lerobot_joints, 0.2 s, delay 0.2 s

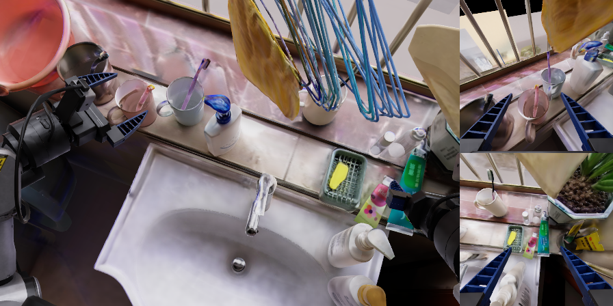R joints -67 -82 34 -126 105 -82 143, 443 -219 200, 59 8 -81, 16 -99 1, 102. L joints 4 37 40 -113 -95 -64 -43, 429 379 142, 85 -40 -34, -45 -89 -10, 102. Camera 165 34 859, 31 13 -94, 39 -92 0
{"right_j1.pos": -66.9, "right_j2.pos": -82.2, "right_j3.pos": 34.4, "right_j4.pos": -126.0, "right_j5.pos": 105.0, "right_j6.pos": -82.0, "right_j7.pos": 142.5, "right_grip.pos": 100, "left_j1.pos": 4.2, "left_j2.pos": 37.0, "left_j3.pos": 40.0, "left_j4.pos": -113.4, "left_j5.pos": -95.0, "left_j6.pos": -64.4, "left_j7.pos": -43.1, "left_grip.pos": 100}

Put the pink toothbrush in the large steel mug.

{"right_j1.pos": -66.9, "right_j2.pos": -82.2, "right_j3.pos": 34.4, "right_j4.pos": -126.0, "right_j5.pos": 105.0, "right_j6.pos": -82.0, "right_j7.pos": 142.5, "right_grip.pos": 100, "left_j1.pos": 2.7, "left_j2.pos": 37.2, "left_j3.pos": 38.3, "left_j4.pos": -112.0, "left_j5.pos": -96.3, "left_j6.pos": -63.9, "left_j7.pos": -43.3, "left_grip.pos": 60}
